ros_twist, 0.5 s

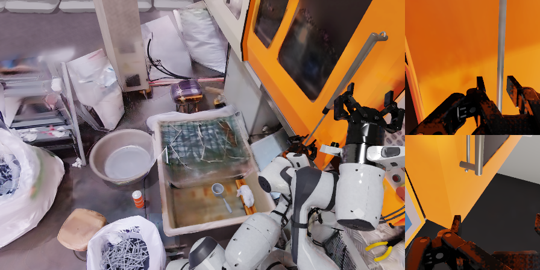R 206 -251 1424, 82 -37 43, 40 91 0, 87. L 384 -348 1017, 59 -80 0, 80 59 5, 33. Camera -219 252 1748, 67 -13 -73, -12 -99 6

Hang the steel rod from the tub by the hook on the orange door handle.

right_twist: {linear: {x: 0.000, y: 0.000, z: 0.000}, angular: {x: 0.00, y: 0.00, z: 0.00}}
right_gripper: {position: 0.087}
left_twist: {linear: {x: -0.036, y: 0.121, z: -0.004}, angular: {x: 0.00, y: 0.00, z: 0.00}}
left_gripper: {position: 0.033}
